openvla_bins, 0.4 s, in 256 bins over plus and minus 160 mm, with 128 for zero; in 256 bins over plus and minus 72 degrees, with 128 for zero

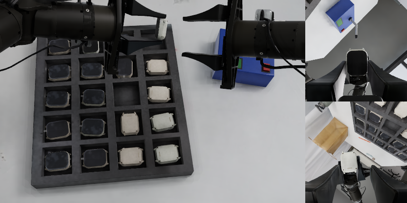R 66 -111 596, -87 -12 47, -4 98 19, 52. L 3 -128 602, 91 -2 42, 13 -94 -32, 37. Camera 724, 5 -41 -91

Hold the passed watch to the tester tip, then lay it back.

123 127 132 128 129 128 135 129 128 126 126 129 125 68
